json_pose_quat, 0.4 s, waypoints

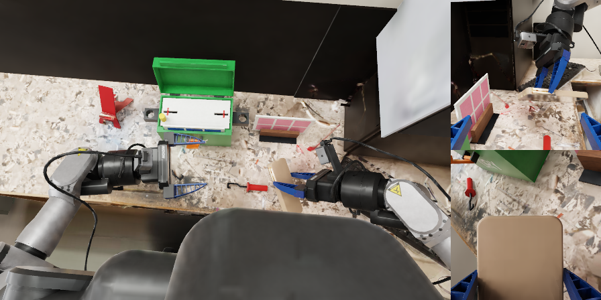R 265 -135 119, 18 76 -62, 46 -63 -63, 75. L 275 91 204, 14 -99 2, -99 -14 1, 100. Camera 125 17 914, 26 2 -97, 8 -100 0
{"right": {"position": [0.265, -0.135, 0.119], "rotation": [0.393, -0.883, -0.179, -0.183], "gripper": 0.075}, "left": {"position": [0.275, 0.091, 0.204], "rotation": [0.472, 0.532, -0.457, 0.534], "gripper": 0.100}}

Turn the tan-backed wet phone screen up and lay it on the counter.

{"right": {"position": [0.250, -0.090, 0.150], "rotation": [0.536, -0.752, -0.300, -0.241], "gripper": 0.048}, "left": {"position": [0.273, 0.082, 0.202], "rotation": [0.498, 0.506, -0.459, 0.534], "gripper": 0.101}}
